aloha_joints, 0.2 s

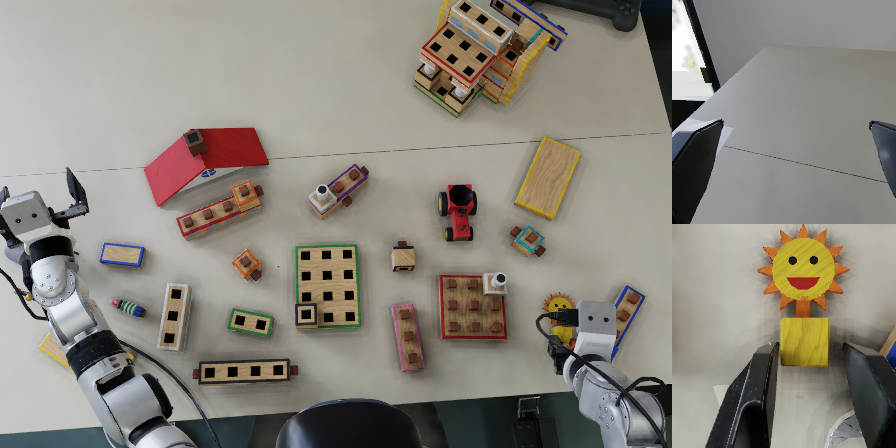R joints 30 -55 -34 -23 76 64 -14, 170 -334 15, 50 -9 -86, -17 -98 1, 36. L joints -40 40 22 48 -15 6 -14, 433 406 119, 95 29 -14, 28 -96 -5, 83. Camera 69 12 950, 31 -2 -95, -8 -100 0
[-0.703, 0.701, 0.384, 0.839, -0.270, 0.101, -0.249, 1.00, 0.516, -0.953, -0.590, -0.403, 1.322, 1.118, -0.236, 0.43]

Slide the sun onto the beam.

[-0.703, 0.701, 0.384, 0.839, -0.270, 0.101, -0.249, 1.00, 0.516, -0.953, -0.590, -0.403, 1.321, 1.117, -0.235, 0.40]
